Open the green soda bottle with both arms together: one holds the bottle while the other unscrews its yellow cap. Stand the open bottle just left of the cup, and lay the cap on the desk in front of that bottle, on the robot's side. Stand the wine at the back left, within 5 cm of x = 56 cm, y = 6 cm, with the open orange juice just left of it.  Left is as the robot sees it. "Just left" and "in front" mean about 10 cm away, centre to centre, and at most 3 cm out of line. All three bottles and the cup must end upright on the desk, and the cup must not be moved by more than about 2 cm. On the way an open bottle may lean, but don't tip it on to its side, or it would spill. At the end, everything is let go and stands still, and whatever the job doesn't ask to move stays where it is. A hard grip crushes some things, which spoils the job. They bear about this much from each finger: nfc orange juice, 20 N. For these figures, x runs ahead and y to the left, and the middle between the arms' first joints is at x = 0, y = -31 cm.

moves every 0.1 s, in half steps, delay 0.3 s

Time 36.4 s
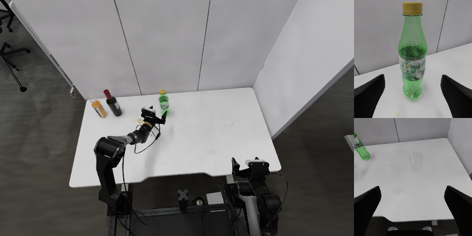C560 R570706317492550586599509504099 L467731401535528590593501464087

L524526563
L520522554
L513518540
L509512529
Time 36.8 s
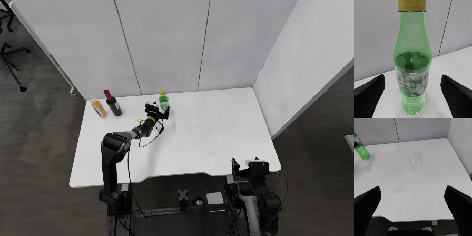C560 R570706317492550586599509504099 L472734413535527590593501464087

L504510517
L502508509
L499506504500500502460
L498504501500500502460
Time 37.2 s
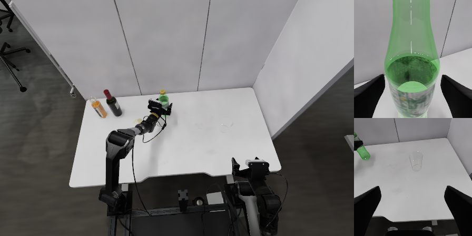C560 R570706317492550586599509504099 L474737418535528590593501464087

L498504500500500502460
L498502500500500502460
L498502500500500502460
L498502500500500502460
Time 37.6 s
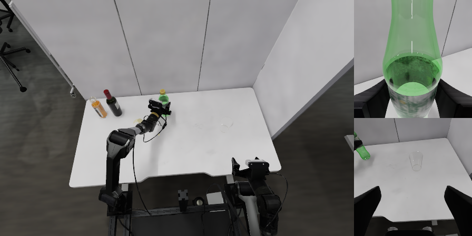C560 R570706317492550586599509504099 L474737419535528590593501464057

L498502500500500502460
L498502500500500502460
L498486500
L500470502500500500490
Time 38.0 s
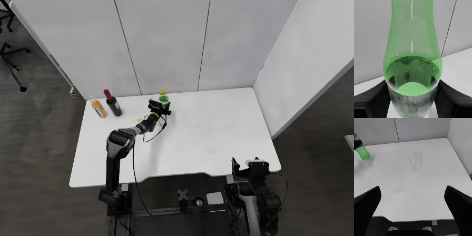C560 R570706317492550586599509504099 L474737419535528590593501464055

L500458502
L500444502502500499490
L499444504507500496490
L501446506510500494490
L501446506512500493490
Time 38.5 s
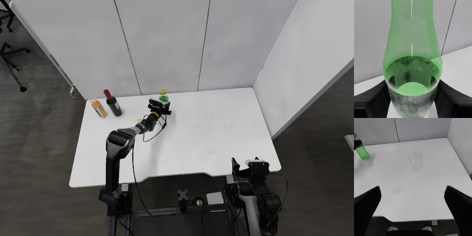C560 R570706317492550586599509504099 L474737418534532588593502463055

L501446506512500495490
L500446508512500495490
L500446508512500493490
L502448509514500493490
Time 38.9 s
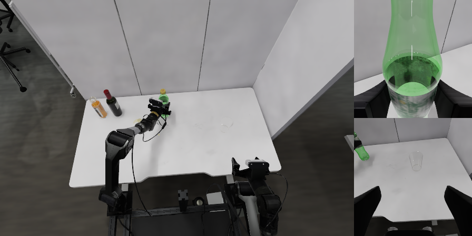C560 R570706317492550586599509504099 L474737418534534588593502463055

L502454507512500495490
L502464507512500495490
L501476506507500496490
L501486504
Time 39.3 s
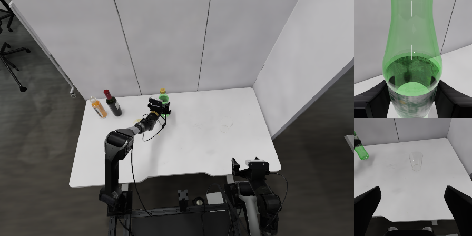C560 R570706317492550586599509504099 L474734418535532588593501463055

L501494502
hold
hold
hold
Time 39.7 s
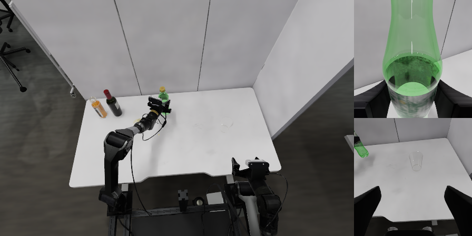C560 R570706317492550586599509504099 L475731418535529589593501463055

hold
R489498512497494505460 L517500490504504507490
R480498522494486509460 L533500481509510513490
R463494543488482518463 L551502469516516520490
R451490560484480523482 L568506459517520523490
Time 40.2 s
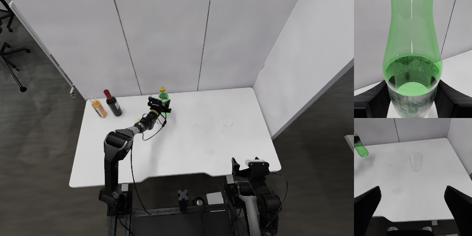C560 R569706317491550586599510504085 L475731419535528589593501463055

R461490550489488520493 L554510464512516519490
R457486551489492520500 L550512465512514517490
R453484559485496521500 L547514466512514519490
R452482561485496521500 L545514468512514517490
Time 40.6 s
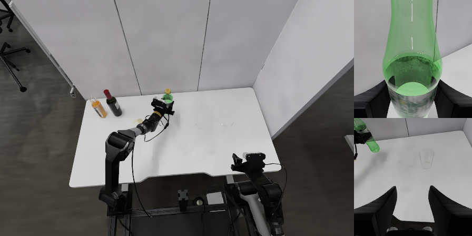C560 R563706324476557579597521515048 L484729414542523588588515455055

R448480564485500521500 L549516467512514519490
R445482565483504521500 L552518463512514519490
R449482566481508518500 L552522465512514519490
R453480569482512516500 L552526463514516520490
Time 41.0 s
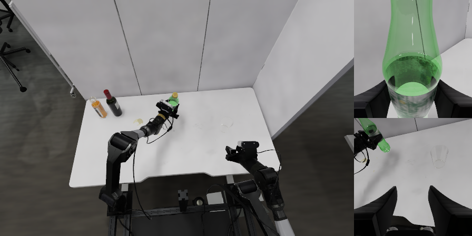C560 R555705333468562572594532514048 L491728410547519586583525450055

R450478570482512516500 L554526462514514520490
R452480564484512515500 L550526465512514519490
R452482564482514514500 L547524466512514519490
R449484568480516514500 L542524469512512517490
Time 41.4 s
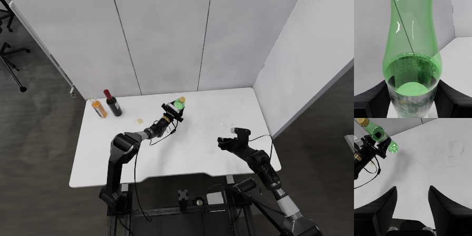C560 R547704343465568565591542505048 L499727406552515584575537446055

R454486563483514512500 L535522474511510515490
R454488563481516512500 L523522481505506512490
R450490564479518509500 L513520487502504509490
R453490557479516509500 L506520493
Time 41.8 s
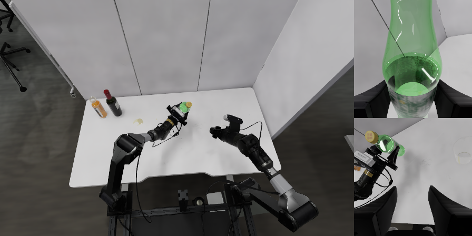C560 R538702353465573559587549492048 L506728401557513581568547444055

R455492557477518509500 L503520495
R455492559476518507500 L503520495
R457494551478518507500 L503520495
R458494547480518506500 L503518495
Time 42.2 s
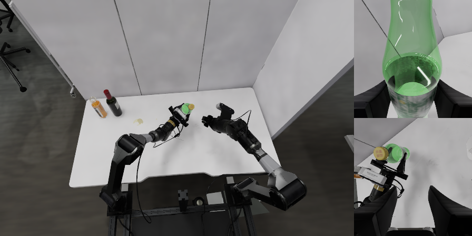C560 R530700364466577554583552478048 L507728401558513581567549444055

R463496544480518506500 L501512494
R467496542483516504500 L501508496
R475498535485514503500 L500504498
R485498521490508500500
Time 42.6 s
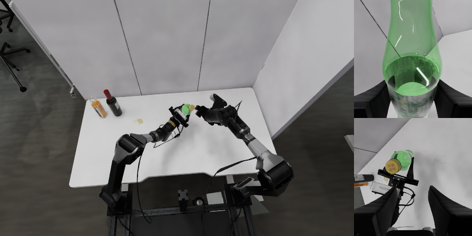C560 R523699373467581548577552464048 L508730400558514580566550444055

R488498518492508500500
R488498516492506500500
R488498516494506501500
R490500514494506499500
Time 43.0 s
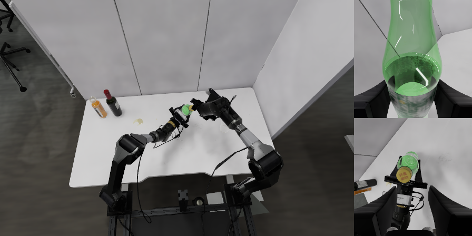C560 R519699377469584545574551456048 L508730400558514580565550444055

R490500514494506499500
R490500514494506499500
R492498515494506499500
R496500509494504499500
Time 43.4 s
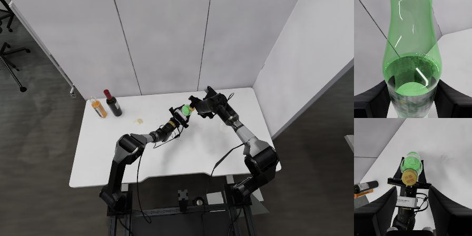C560 R517699380469585543572550452048 L508730400558514580565550444055

R501500504
hold
hold
hold
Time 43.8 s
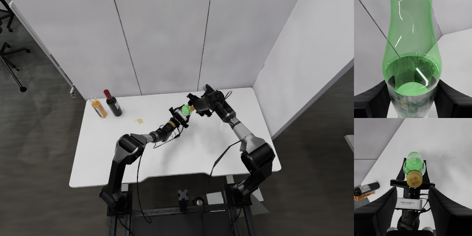C560 R515698382470586542571549449048 L508730400558514580565550444055

hold
hold
hold
hold
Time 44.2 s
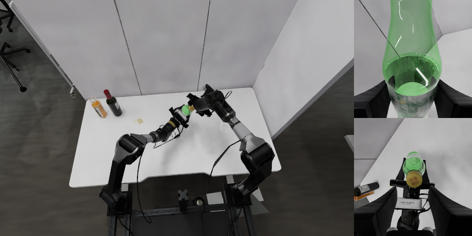C560 R515698382470586541571549449048 L508730400558514580565550444055

R498514508
R496524516
R496530517
R496528517
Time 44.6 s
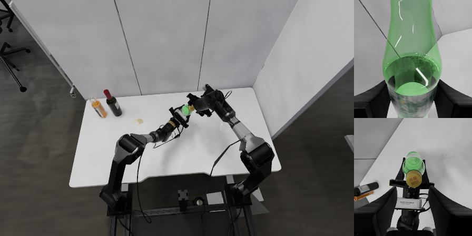C560 R515699382471587541571548448048 L508730400558514580565550444055

R497526514
R497522512
R497522512
R497522512
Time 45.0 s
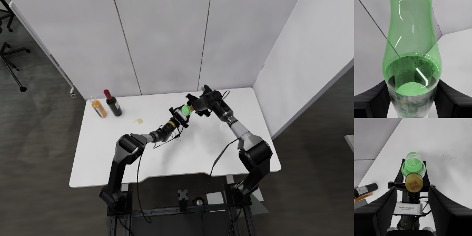C560 R514702384471587540571548448048 L508730400558514580565550444055

R497524512
R498520510
R499514506
R499510504
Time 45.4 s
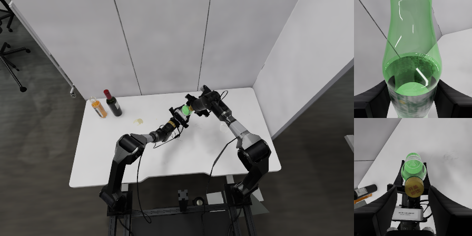C560 R514705385471587541571548448048 L508730400558514580565550444055

R501508502
R501508502
R501508502
R500504502
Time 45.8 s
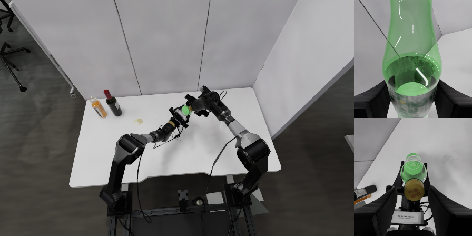C560 R513706386471587541571548448048 L508730400558514580565550444055

hold
hold
hold
hold
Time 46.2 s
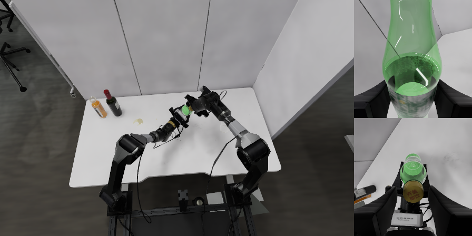C560 R513707386471586541571548449048 L508730400558514580565550444055

R500502500500500500460
R500502500500500500460
R500500500500500500467
R500498500502500500471
R500498500502500500471
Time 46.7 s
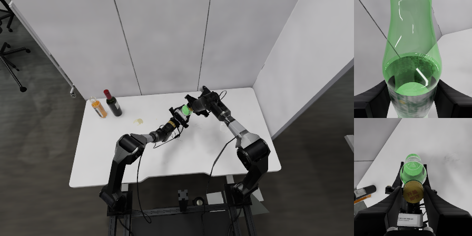C560 R513707386471587541571548449029 L508730400558514580566550444055

R500498500500500500471
R498498500515460481490
R500496500530420460490
R500496500540388444490
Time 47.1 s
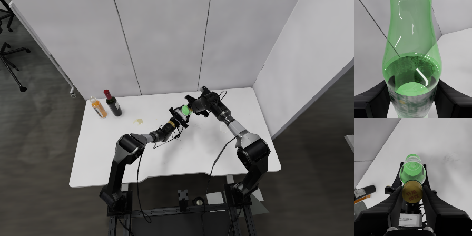C560 R513707386471587541571548449029 L508730400558514580566550443055

R500496498544376439490
R500496498546376437490
R502496499546376439490
R502496500546376439490
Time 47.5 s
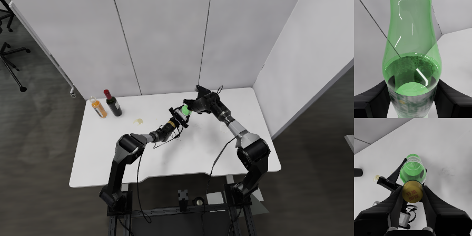C560 R513707386470586541594533499029 L508731400558514580566550444055

R502494500546376437490
R500494498546376439490
R500494500546376439490 L502496500
R500496500546376437490 L502494499
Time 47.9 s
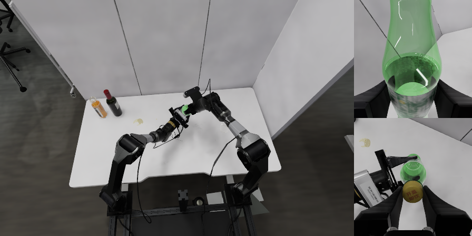C560 R513707386470586540575495566029 L507731400558515580566550443055

R500498502546376437490 L502494499
R503488497533416458490 L502494499
R506478491518456478490 L502494499
R510470486508488494490 L502494499
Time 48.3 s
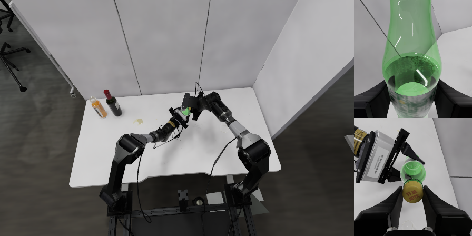C560 R513707385470587540508461592029 L507731400558515580566550443055

R511464482
R510470486 L498502501
R504478491 L495506505
R503484495 L495506505
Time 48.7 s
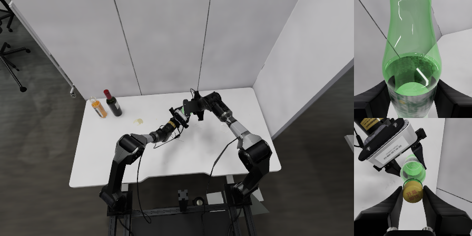C560 R514705384470587540486454588029 L508730399558513580566550444055

R503486495 L495506505
R503486497 L495506505
R503486497 L495506503
R501488496 L495504503
R500490498 L498502501
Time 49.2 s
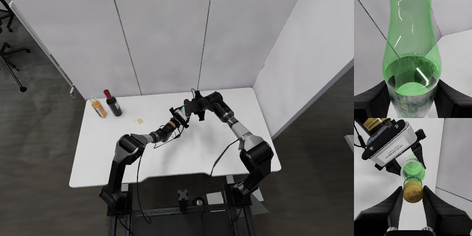C560 R515704383470587540486454588029 L508730399558514580566550443055

R499494498
hold
hold
hold
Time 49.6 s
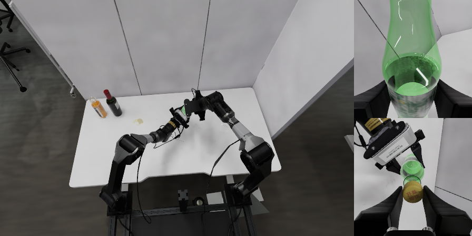C560 R515702383470586541486454587029 L508730399559514580565550443055

hold
R518500478496500499490
R538498454494502499490
R538502454495502497490
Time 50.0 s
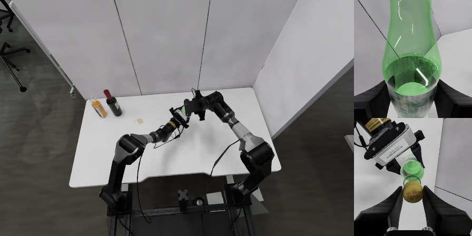C560 R515702382470586541486454588029 L508730399558514580565550443055

R539534458489502493490 L500500500495498495490
R539562464484504490490 L500502502490498491490
R544582463478506489490 L500502502486498488490
R532562477483504492490 L500500502488498491490
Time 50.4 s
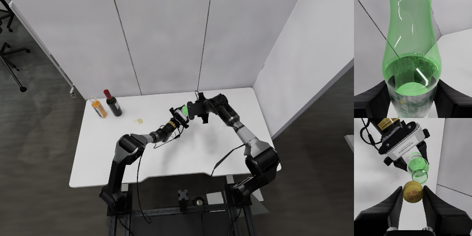C560 R519700376471587540486455588029 L508730399558514580565550443055

R531562481485504492490 L500496500486498488490
R531568481485506492490 L500492500483496484490
R536582478483506492490 L500490502480496481490
R526562486487504495490 L500486502485496484490
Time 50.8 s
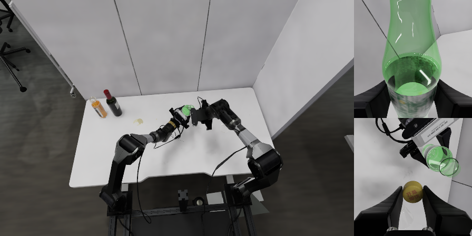C560 R525710371477592532486465592029 L508732399558518579568543441055

R528564486487506495490 L500486502485496484490
R528572484485506492490 L500488502484496482490
R534590479480506491490 L500488502480494481490
R527572484483504492490 L500488502485496484490
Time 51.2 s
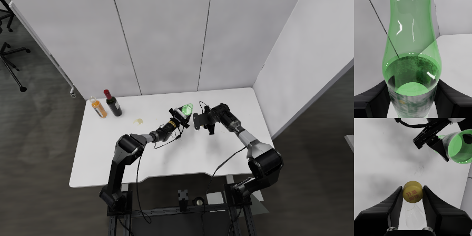C560 R530720367482595525487472595029 L508732399558521579572533439055

R527574484483506494490 L500488502485496484490
R529580482483506494490 L500488502482494481490
R534592477480508491490 L500488500480494481490
R527574482483506494490 L500488500485496484490
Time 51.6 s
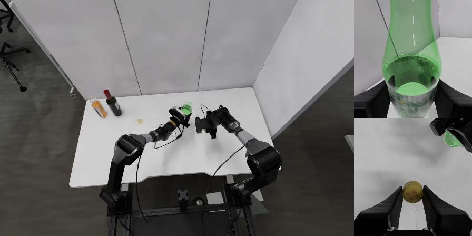C560 R534730364486597518489481597029 L508732399558524578575521438055

R527572480483506494490 L500488502487496487490
R530578478481508493490 L500488502487496487490
R535590475479508493490 L500488500487496487490
R528572478483506494490 L502488500490496489490
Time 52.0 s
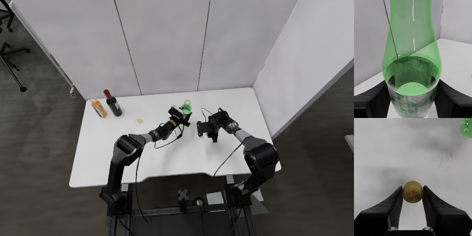C560 R538740362491599510492489599029 L508732399557527577578510439055

R523566481487504495490 L502488500496498493490
R518562484488504497490 L500486502
R516564483488504497490 L500486502
R514552485490504498490 L500486502
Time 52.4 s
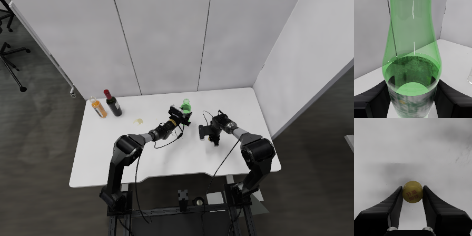C560 R542750359494600502495498600029 L508732399557529577580503440055

R511546488492502498490 L500490500
R509540490 L500494500
R507540489
R507536489
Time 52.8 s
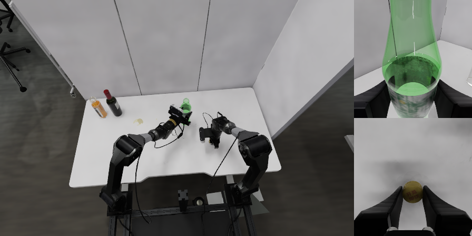C560 R544757358495600499497501600029 L508731399557528577580502440055

R507532489
R507532489
R507532489
R507532489
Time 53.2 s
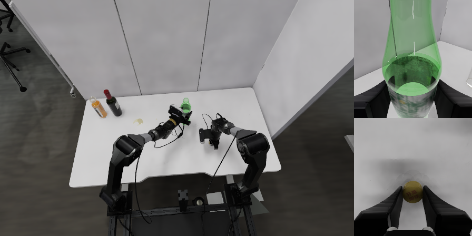C560 R544761359495600499497501600029 L508731399557528577580501440055

R507526487
R507520487
R507518487496502499521
R507516487496502499521
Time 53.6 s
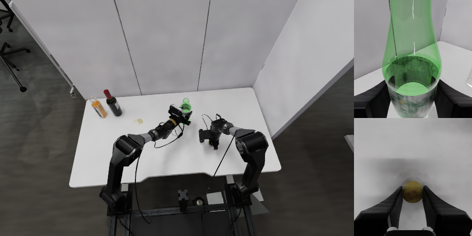C560 R543763359495600499497501600029 L508731399557528577580501440055

R507516487494502499517
R507516487
R507514489
R504508493
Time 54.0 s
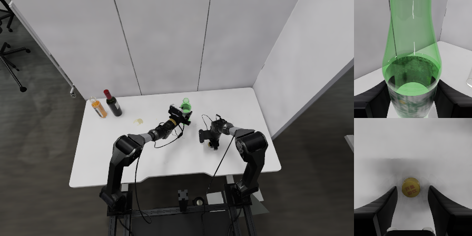C560 R544763358495600499497501600048 L508731399557528577580501440055

R501504496
hold
hold
hold
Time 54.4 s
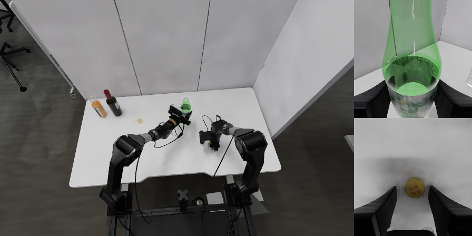C560 R544765357496600497497503600048 L508731399557528577580501440055

hold
R500472500
R500444500
R511422490509502504500 L523500491500504500490
R518410484515504506500 L547498483500508500490
R521424480517504506500 L554498482500510500490
R526436467517506506500 L571504472500514502490
R532442462519508507500 L580512468498514501490
